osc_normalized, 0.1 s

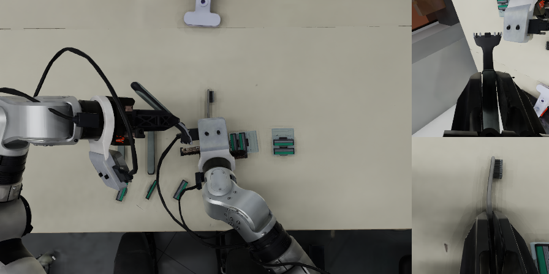R 338 -38 10, 80 9 -60, 12 -99 1, 5. L 302 22 232, 11 -81 -58, 23 59 -77, 13. Camera 159 -31 852, 19 0 -98, -2 -100 0

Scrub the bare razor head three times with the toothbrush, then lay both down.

[0.004, -0.004, 0.007, -0.002, -0.004, -0.005, 0.42, -0.002, -0.004, -0.017, -0.044, 0.036, 0.043, 1.00]
